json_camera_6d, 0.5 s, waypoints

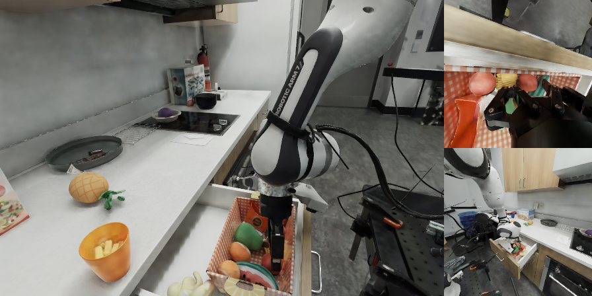R 130 274 537, 0 100 9, -15 9 -98, 62. Camera 577, -4 -90 -44
{"arm": {"position": [0.130, 0.274, 0.537], "rotation": [0.988, 0.011, -0.152, -0.153, 0.087, -0.984], "gripper": 0.062}}

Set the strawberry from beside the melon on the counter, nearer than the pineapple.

{"arm": {"position": [0.128, 0.282, 0.545], "rotation": [0.990, 0.020, -0.140, -0.141, 0.101, -0.985], "gripper": 0.062}}
